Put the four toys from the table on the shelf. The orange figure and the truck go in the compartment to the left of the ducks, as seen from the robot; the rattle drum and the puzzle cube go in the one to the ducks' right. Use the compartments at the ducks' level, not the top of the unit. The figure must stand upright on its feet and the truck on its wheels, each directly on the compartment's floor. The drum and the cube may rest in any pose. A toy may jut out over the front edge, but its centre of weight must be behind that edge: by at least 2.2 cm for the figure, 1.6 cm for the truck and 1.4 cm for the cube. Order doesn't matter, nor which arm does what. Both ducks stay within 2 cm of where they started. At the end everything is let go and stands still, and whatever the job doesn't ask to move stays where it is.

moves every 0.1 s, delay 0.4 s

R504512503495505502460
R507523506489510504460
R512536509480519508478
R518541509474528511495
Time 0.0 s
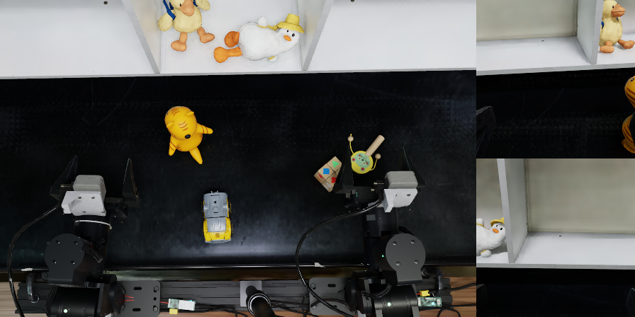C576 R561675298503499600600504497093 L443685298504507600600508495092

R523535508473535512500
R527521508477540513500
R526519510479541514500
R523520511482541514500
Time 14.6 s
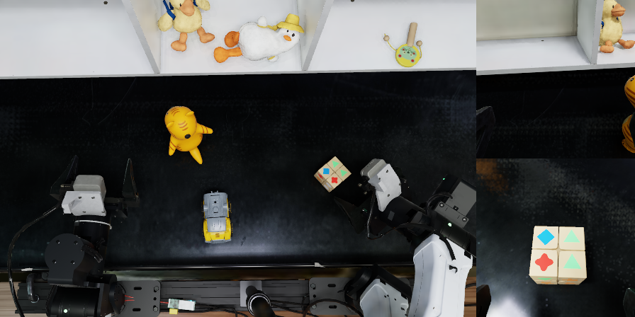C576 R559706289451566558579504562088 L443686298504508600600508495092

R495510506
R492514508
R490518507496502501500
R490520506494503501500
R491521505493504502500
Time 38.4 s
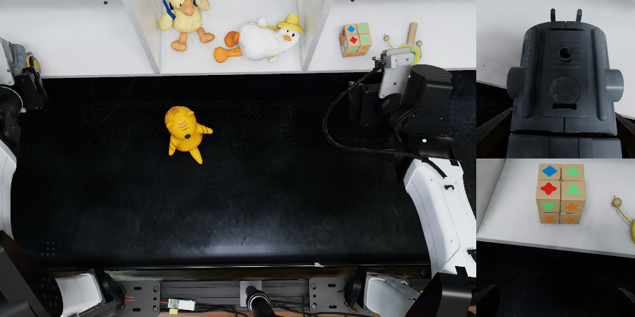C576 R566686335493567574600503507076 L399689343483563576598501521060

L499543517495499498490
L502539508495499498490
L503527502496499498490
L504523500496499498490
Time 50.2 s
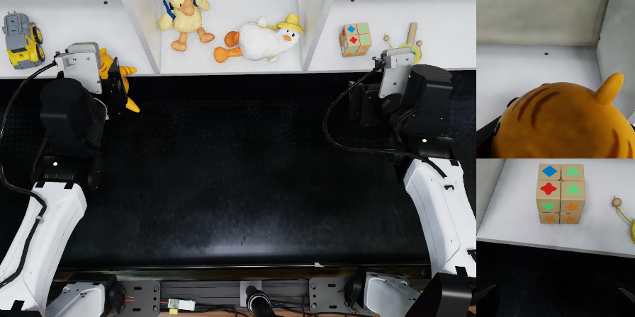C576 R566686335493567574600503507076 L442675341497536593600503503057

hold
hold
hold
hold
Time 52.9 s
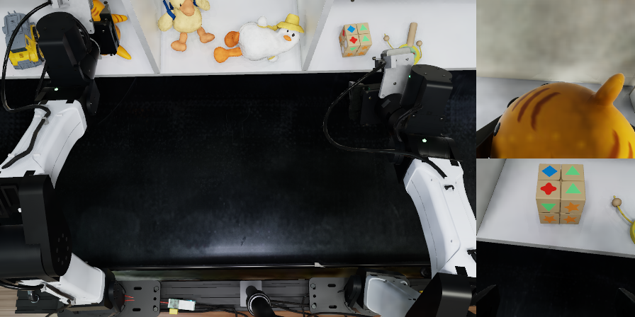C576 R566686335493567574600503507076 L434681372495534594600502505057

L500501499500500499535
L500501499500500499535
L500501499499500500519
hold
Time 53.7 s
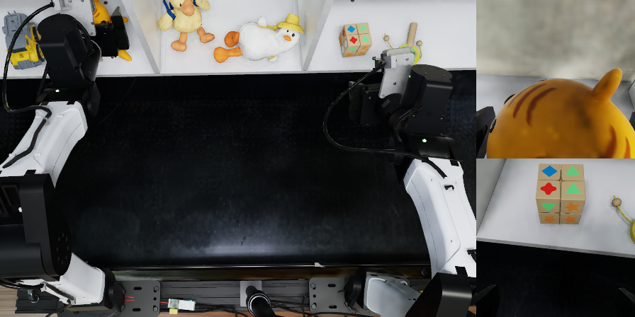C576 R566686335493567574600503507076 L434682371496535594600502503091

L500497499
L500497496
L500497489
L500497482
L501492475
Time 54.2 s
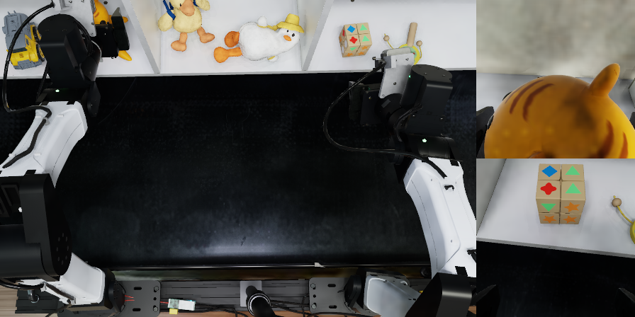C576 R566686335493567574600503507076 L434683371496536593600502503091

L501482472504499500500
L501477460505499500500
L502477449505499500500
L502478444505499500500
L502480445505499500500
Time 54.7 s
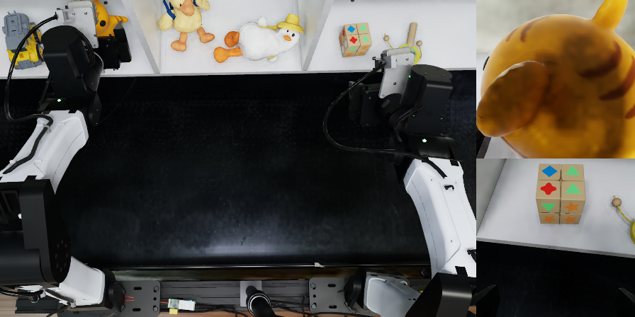C576 R566686335493567574600503507076 L435687366496540592600502503091

L502485456504499500500
L501490466
L500493481
L500495490
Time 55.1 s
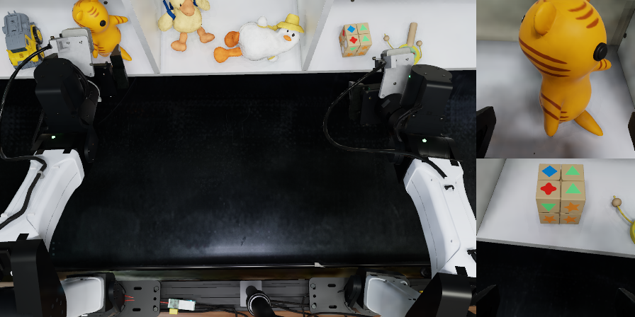C576 R566686335493567574600503507076 L436682350496537593600502503091

L500496495
L500496496
L500496496
L500496496
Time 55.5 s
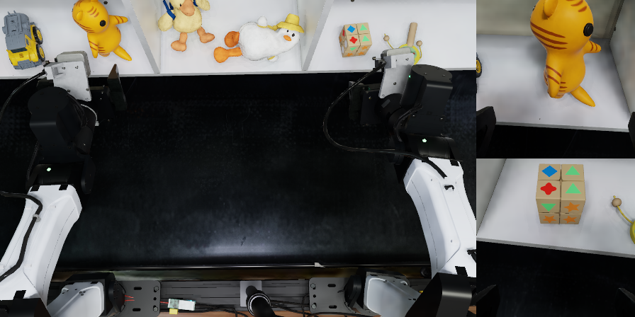C576 R566686335493567574600503507076 L436680340496536593600502503091

L500496497
L500497498
hold
hold
hold
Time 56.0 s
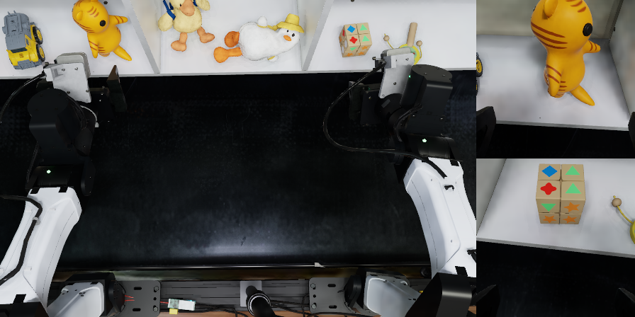C576 R566686335493567574600503507076 L436679339496535594600502503091

hold
hold
hold
hold
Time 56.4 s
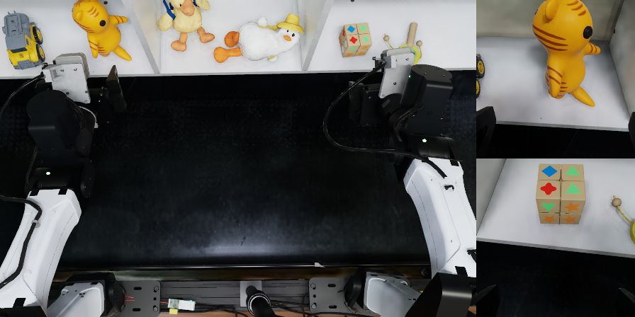C576 R566686335493567574600503507076 L436679339496534594600502504091

hold
hold
hold
hold
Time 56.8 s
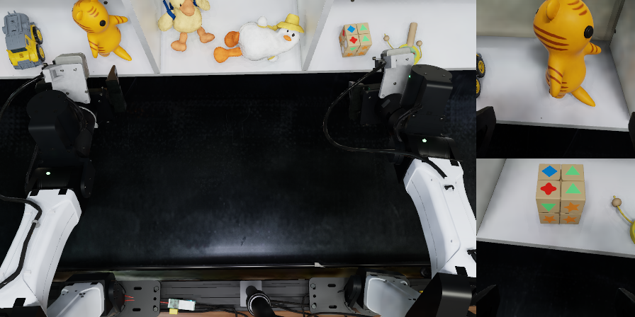C576 R566686335493567574600503507076 L436679339495535594600502504091

hold
hold
hold
hold
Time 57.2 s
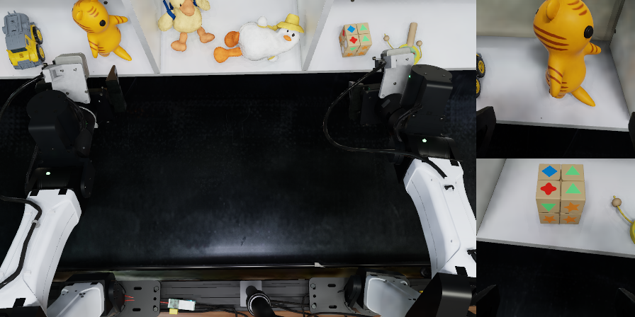C576 R566686335493567574600503507076 L436679339495535594600502504091

done
